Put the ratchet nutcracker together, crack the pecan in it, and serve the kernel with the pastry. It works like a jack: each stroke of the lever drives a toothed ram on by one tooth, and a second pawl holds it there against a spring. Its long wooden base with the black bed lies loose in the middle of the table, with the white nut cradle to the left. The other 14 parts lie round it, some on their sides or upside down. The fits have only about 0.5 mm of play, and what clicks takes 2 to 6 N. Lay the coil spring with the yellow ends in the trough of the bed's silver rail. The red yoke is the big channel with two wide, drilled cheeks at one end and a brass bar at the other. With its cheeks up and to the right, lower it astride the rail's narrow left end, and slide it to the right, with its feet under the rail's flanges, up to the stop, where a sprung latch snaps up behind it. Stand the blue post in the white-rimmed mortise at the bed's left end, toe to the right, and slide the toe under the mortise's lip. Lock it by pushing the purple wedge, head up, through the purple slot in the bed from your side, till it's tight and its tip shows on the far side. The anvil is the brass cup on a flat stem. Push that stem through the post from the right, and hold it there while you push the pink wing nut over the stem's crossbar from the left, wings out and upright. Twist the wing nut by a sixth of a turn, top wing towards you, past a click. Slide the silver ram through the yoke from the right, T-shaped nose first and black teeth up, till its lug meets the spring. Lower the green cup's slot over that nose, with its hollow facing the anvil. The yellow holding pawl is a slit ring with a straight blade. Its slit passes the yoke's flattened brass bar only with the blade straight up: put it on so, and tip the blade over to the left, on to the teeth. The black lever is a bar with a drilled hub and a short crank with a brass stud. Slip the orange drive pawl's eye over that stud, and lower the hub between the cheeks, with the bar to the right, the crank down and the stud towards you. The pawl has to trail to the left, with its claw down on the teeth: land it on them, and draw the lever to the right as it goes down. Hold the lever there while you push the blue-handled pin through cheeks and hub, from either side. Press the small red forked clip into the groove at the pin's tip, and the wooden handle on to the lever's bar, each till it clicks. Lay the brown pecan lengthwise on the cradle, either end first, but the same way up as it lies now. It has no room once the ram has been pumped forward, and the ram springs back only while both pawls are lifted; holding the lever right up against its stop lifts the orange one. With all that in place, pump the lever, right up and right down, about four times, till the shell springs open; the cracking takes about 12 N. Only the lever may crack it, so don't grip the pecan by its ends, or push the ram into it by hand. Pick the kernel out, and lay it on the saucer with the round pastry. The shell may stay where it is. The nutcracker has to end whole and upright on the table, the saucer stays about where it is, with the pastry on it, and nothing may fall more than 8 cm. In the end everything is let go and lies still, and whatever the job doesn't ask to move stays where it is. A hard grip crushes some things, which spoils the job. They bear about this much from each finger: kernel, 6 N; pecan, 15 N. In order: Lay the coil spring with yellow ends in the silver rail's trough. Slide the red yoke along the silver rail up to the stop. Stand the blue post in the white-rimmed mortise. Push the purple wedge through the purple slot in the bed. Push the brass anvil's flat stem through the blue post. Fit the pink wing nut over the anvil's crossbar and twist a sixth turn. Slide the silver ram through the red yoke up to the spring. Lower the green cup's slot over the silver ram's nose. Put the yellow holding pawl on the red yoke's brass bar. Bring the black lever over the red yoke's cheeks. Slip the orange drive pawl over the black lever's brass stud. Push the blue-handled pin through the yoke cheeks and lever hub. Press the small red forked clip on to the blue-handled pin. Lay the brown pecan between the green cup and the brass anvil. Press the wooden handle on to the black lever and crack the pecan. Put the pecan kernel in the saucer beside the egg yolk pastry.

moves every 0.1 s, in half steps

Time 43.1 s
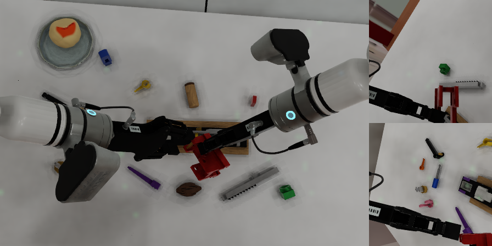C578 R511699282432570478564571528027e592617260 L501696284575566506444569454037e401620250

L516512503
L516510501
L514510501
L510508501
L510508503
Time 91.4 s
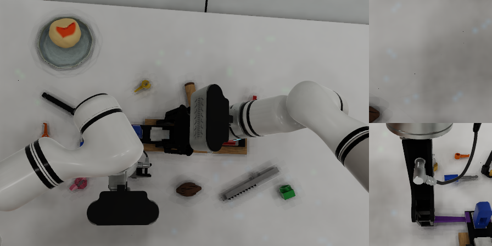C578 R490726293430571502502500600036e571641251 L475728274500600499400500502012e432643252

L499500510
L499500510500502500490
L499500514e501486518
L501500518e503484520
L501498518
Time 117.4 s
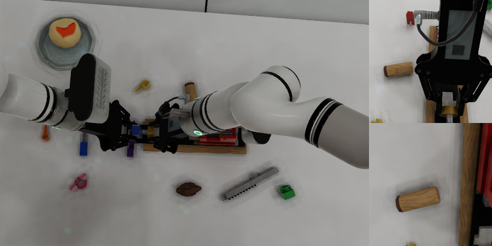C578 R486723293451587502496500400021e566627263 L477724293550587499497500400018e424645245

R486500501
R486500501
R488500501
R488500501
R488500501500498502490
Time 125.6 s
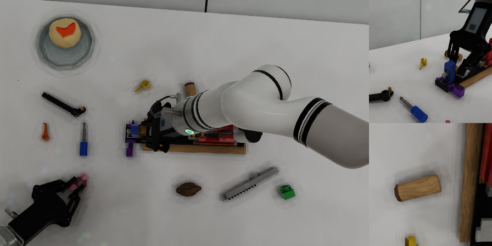C578 R483723293450586501497500400022e563628263 L451726270558550564574501433011e427649190

L498502500500498500490
L506500500500500498492
L502498500500500500495
L500500500500500500495
L498502500500500500495
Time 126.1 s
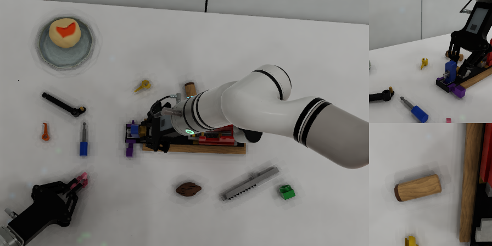C578 R483723293450586501497500400022e563628263 L452726270558550564574500433006e427649190

hold
hold
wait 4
L502478502
L502454502498502502495
L507454514493510514495
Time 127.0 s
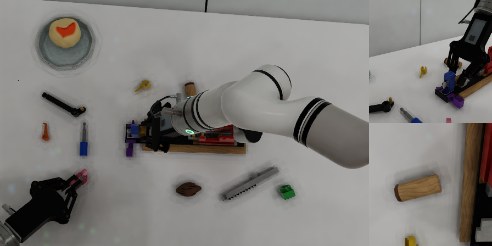C578 R483723293450586501497500400022e563628263 L453720271559552562573500431006e426648188

L511464525485520525495
L514480535485526529495e439480515
L512496537485528529495
L512502539485528527495
L514500543485530525495
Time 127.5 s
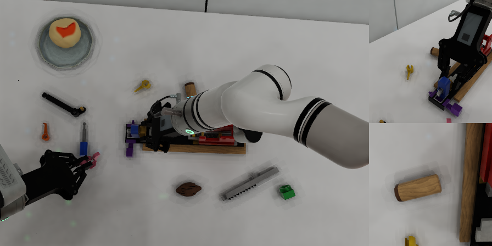C578 R483723293450586501497500400022e563628263 L458716279557572540556501417006e413644194

L507500528518552533495
L501498512550574537495
L498504496554576535495
L498500498554574535495
L498500500554574535495
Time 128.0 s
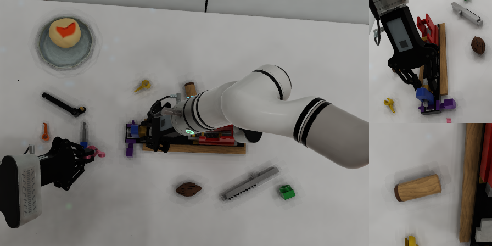C578 R483723293450586501497500400022e563628263 L459716282557575535489549413006e406642204

L498500500556574535495
L498500502556574535495
L498500502556572535495
L496500502556572537495
L496500500556574537495
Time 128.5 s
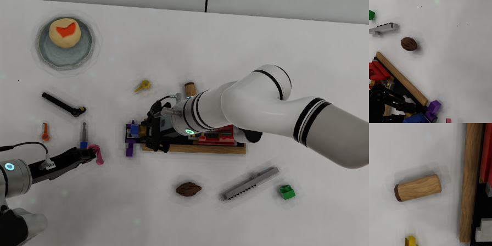C578 R483723293450586501497500400022e563628263 L459716282557575535428565477006e403640205

L496500502556574535495
L494502504556572535495e496496496
L496500502556572535495e498496494
L498502500556574535495
L498500500556574535495
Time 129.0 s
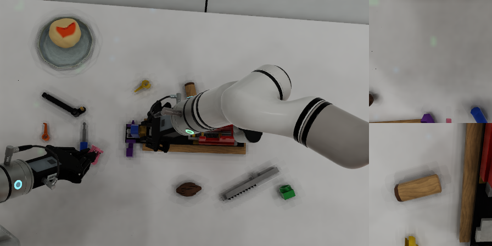C578 R483723293450586501497500400022e563628263 L459716282557575535426529561006e401638205

L494500502556572535495
L494500500556572535495
L494502502556572535495
L505502518523552527495
L514500533493532518495
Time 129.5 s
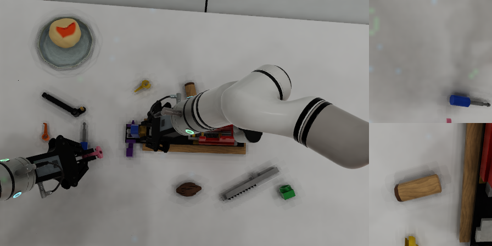C578 R483723293450586501497500400022e563628263 L460717283555578529471486595006e398634210

L523496547487534517495
L522500543483534515495
L524504537485530511495
L524508531488524507495
L521512519490518505495
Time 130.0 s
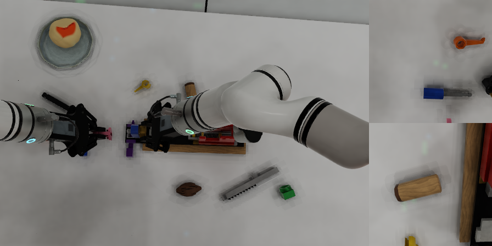C578 R483723293450586501497500400022e563628263 L464719292551586505496496600006e402632238

L519508517492514502495
L517508509496508500495
L518508503
L516510497498502500495
L514508501
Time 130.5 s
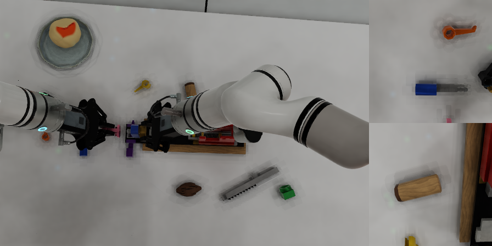C578 R483723293450586501497500400022e563628263 L467721293550587500502499600006e407633245

L514508503
L512508501
L506504502
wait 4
L504500500
L508498500498502500495
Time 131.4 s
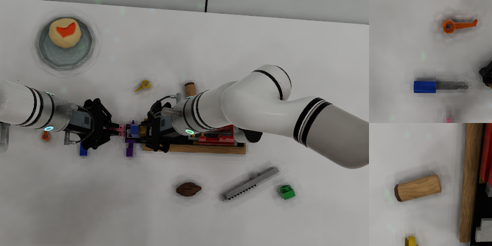C578 R483723293450586501497500400022e563628263 L469722294550587499502500600006e408634246

L510498499
L510498497
L508500496
L508500498
L510500497
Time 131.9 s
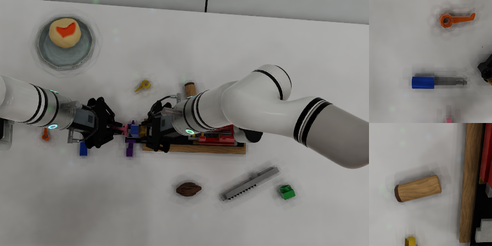C578 R483723293450586501497500400022e563628263 L470722294550587499503500600006e409633247

L514500497
L518498495
L524498497
L524496497
L524496497
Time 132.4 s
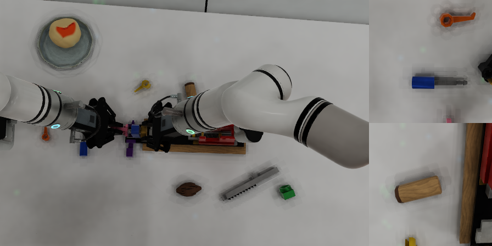C578 R483723293450587501497500400022e563628263 L470723294548588499503500600006e410634248

L524496497
L524496497
L524496497
L524496497
L524496497
L524496497
L524496497
L524496497
L524496497
L524496497
L524496497
L524496497
L518496497
L514496497
L510496495
L508496498
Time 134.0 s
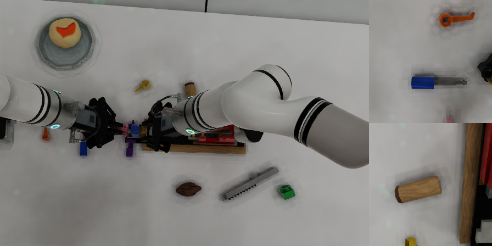C578 R483723293450587501497500400022e563628263 L470723294549587499503500600006e410634248

L504496498
L500496496
L496496496
L492498498
L492500498
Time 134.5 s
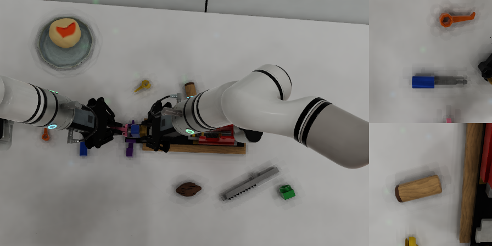C578 R483723293450586501497500400022e563628263 L470722294550586499503500600006e409633247

L494500498
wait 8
L502500500
L506500500
L508500500
L508500500
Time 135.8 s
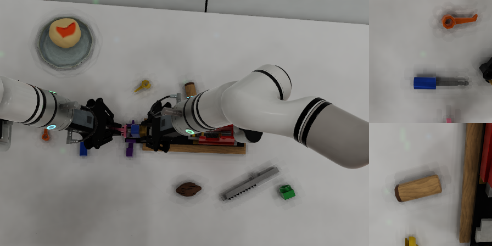C578 R483723293450586501497500400022e563628263 L470722294550587498503500600006e409633247

L510500501
L510500501
L512500501
L516500501
L520500501
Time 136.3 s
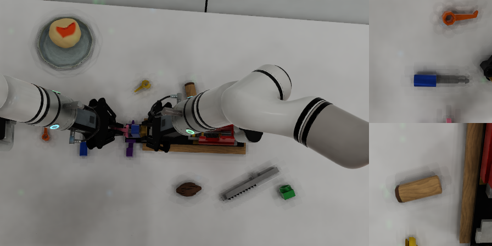C578 R483723293450587501497500400022e563628263 L471722294549587498502501600006e410634248

L522500501
L520500501
L520498501
L522498499
L522498499
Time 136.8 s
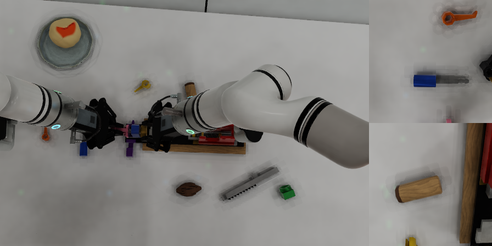C578 R483723293450587501497500400022e563628263 L471722294548588498503501600006e410634248

L520498501
L520498501502500494495
L522498499
L522498501
L522498501
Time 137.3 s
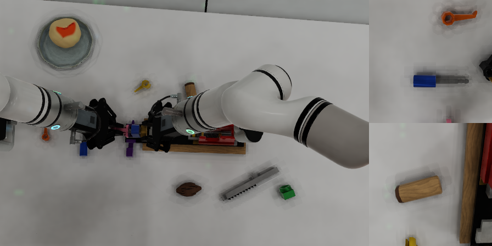C578 R483723293450587501497500400022e563628263 L471722294549587498503500600006e410634247

L520498501
L520498501
L522498499
L520498501
L516498501
L512498499
L508498500
L504498500
L502498500
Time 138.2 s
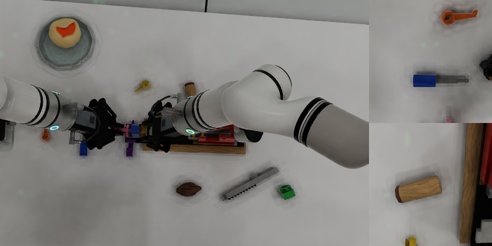C578 R483723293450586501497500400022e563628263 L471722294550586499503500600006e409634247

L496498500
L490500503
L488500503
L492500500
hold
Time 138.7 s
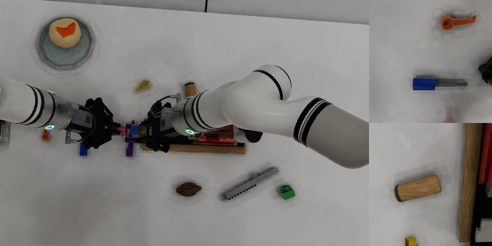C578 R483723293450586501497500400022e563628263 L469722294551586499503500600006e409633247

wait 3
L502502500
L502502498500500502495
L504500498
L508500500
L508500500
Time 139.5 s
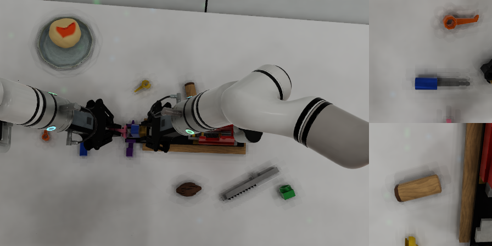C578 R483723293450586501497500400022e563628263 L470722293550587499502500600006e409634247

L510500501
L510500501
L512500501
L516500499
L520500499
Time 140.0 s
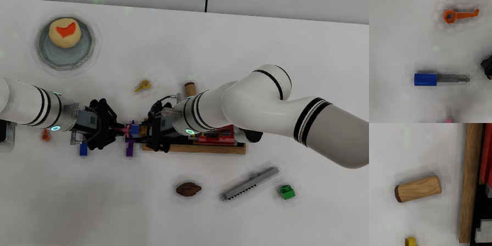C578 R483723293450586501497500400022e563628263 L472722293550587499502500600006e409634247

L518500499
L510500499
L508500500
L508500500
L508500500
L508500500
L506500500
L506500500
L506500500
L508500500
L508500500
L506500500
L506500500
L506500500
L506500500
L506500500
L506500500504500500495
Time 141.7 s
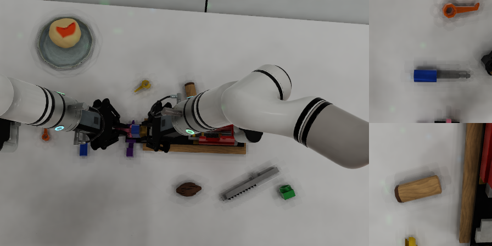C578 R483723293450586501497500400022e563628263 L472722293549587499503499600006e410634247

L504500500508500500495
L504500500514500497495
L504500500518500497495
L504500500522498497495
L504500500526498497495
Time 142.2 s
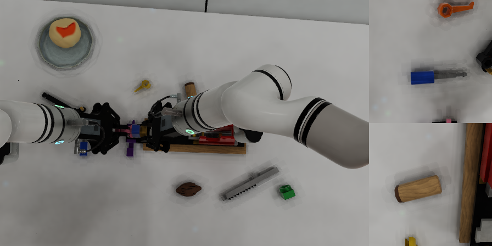C578 R483723293450586501497500400022e563628263 L473722293550586512503484599006e406636238

L504500500526498499495
L504500500526498499495
L502502500526500497495
L502502500526500497495
L504500500524498499495
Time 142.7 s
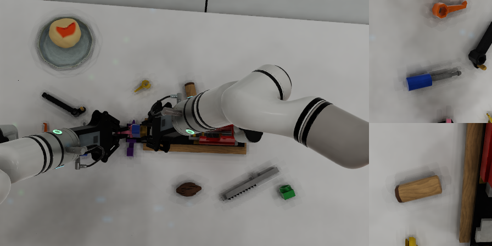C578 R483723293450586502497500400022e563628263 L473722293550581531503462593006e404640223

L504500500524498499495
L504500500526500499495
L504500500528500497495
L502500498528498497495
L502500498528498497495
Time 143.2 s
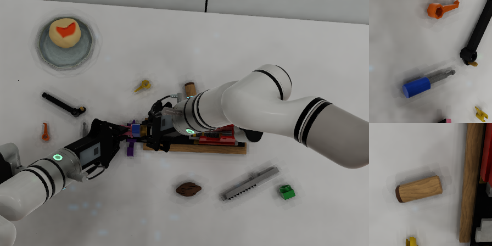C578 R483723293450586502497500400022e563628263 L473722294551570549503441581006e406643208

L502500500526498499495
L502500500524498499495
L502500500524500499495
L502500500522500499495
L502500500522500499495
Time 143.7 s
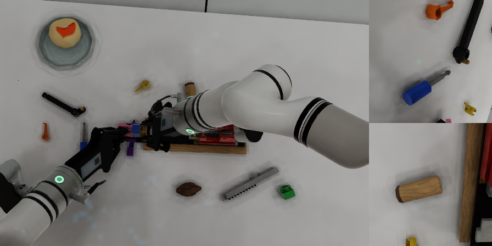C578 R483723293450586502497500400022e563628263 L473722293551558563502425566006e410644200

L502500500522498499495
L502500500522500499495
L502500500520500499495
L502500500520500499495
L502500500520500499495
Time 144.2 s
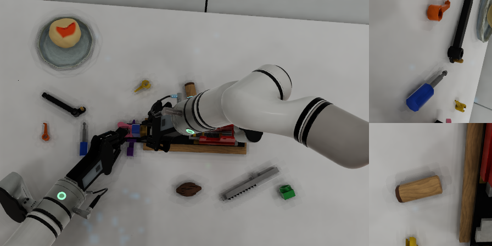C578 R483723293450586502497500400022e563628263 L473722293551544573501414551006e413646199

L502500500518500499495
L504500500516500501495
L504500500514500501495
L504500500510502499495
hold
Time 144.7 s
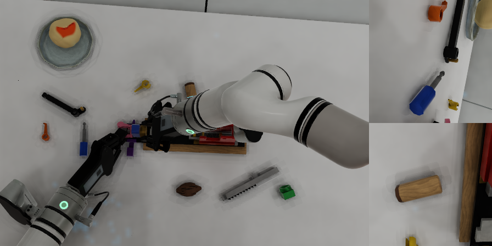C578 R483723293450586502497500400021e563628263 L473722293551536578500409541006e417649200

hold
hold
hold
R500500500500500498514 L502500500500500502514
R500500500500500498514 L502500500500500502514
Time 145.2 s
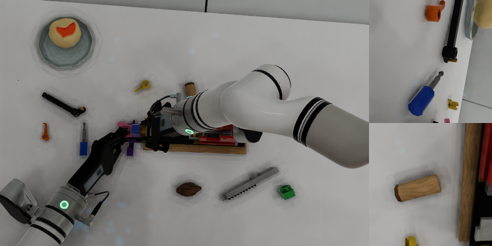C578 R483723293450586501497499400028e563628263 L473722293552536578501409541012e417649201

R502502500500498500510 L502502500500500500512
R508504506 L496502500
R506502506
hold
hold
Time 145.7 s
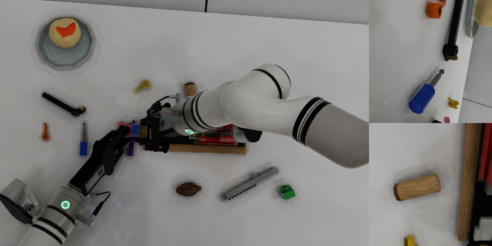C578 R483723293450586501497499400033e562628263 L473722293552536578501409541019e418649201

hold
hold
hold
hold
L496498494
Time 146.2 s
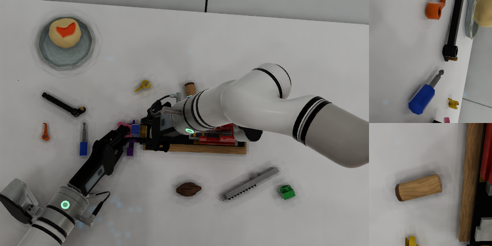C578 R483723293450586501497499400033e562628263 L473722293551536578501409541019e417649200

L493496488
L491494484
L491494484
L491494486
L493496486
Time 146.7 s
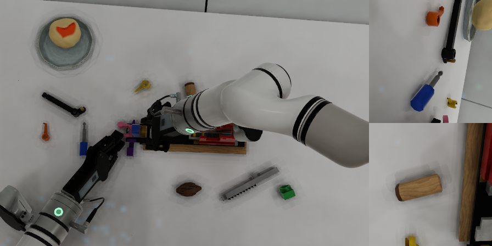C578 R483723293450586501497499400033e562628263 L471721290551536578501409541019e416647198

L495496486
L495496488
L498496494
hold
hold
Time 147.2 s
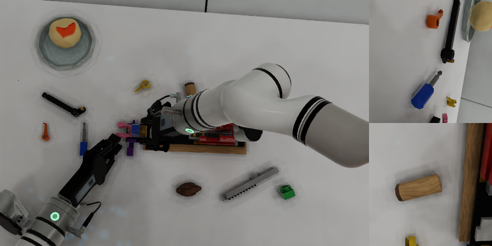C578 R483723293450586501497499400033e563627263 L470720289551536578501409541019e415646196

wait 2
R508488500 L516476493496504508500
R514476499 L529450486491508517500
R520480503 L523454485491506517500
R534468502504502496500 L515484479489506517500
R544452498 L523494481487508517500
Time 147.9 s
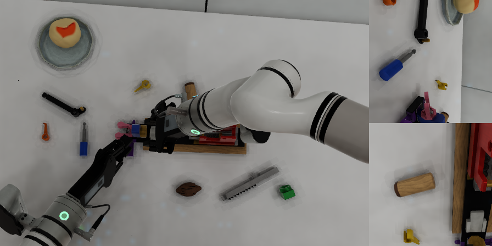C578 R486716291450586501497499400033e569623265 L476711286551546572516412545019e414641187

R550446507506500496500 L527490485489508517500
R562456507504502494500 L529494484489510515500
R566458501504500494500 L527500485489510515500
R570460500506502492500 L527500487491512515500
R548476501504502494500 L520500491494506508500
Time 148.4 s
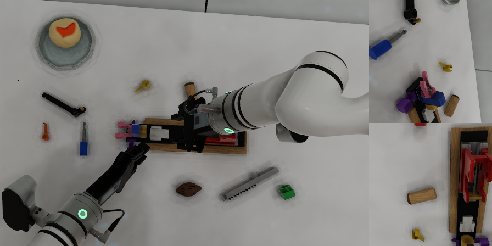C578 R499704291453588504496502400033e583613266 L483709283550559563531419550019e419642183

R554492501504500494500e539490488 L520500491494508508500
R568498494504502494500 L523502489491510513500
R582500494504504492500 L530500490491512515500
R558500497504502494500 L522500495494508508500
R556500499504502496500 L522500493494510506500e497512522
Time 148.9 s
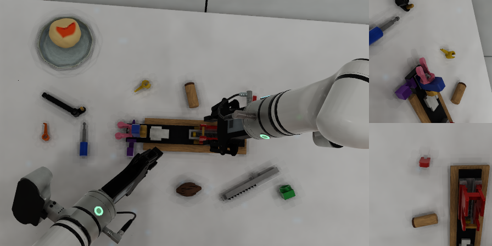C578 R512703289457590507496506400033e593609262 L489710280549567555542426552019e423645185

R566500493504502494500 L525502489493512510500e496516532
R584504494504504492500 L531498488493516512500
R556504497502502494500 L520498495494510508500
R558504497502502494500 L510498499511524517500
R566502491504502494500 L502500500528542529500
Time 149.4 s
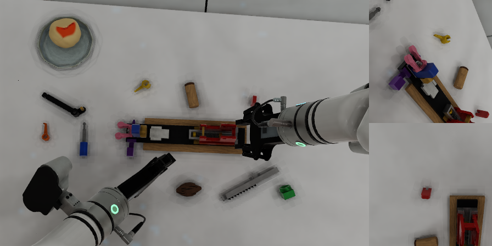C578 R527703288462592509496508400033e602606257 L493710278549573548560432542019e421648192

R582504490504504494500 L500500502534548532500
R556502495504502496500 L496502502521530521500
R558502495504504494500 L498500502521532521500e462490538
R566500493504502494500 L498500502528544529500e454486548
R584504490504502492500e540488456 L496500504534550534500
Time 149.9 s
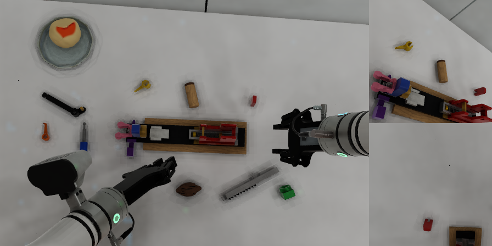C578 R543703286466593513496512401033e610601249 L493710278549573548583444500019e411645201

R556502493e526496467 L498500502521532521500
R554502491502504496500 L498500502521532521500
R564500491504502494500 L498500502530542528500
R580502490504504492500 L498500504534548532500
R554502493 L498500504523532521500e476484545
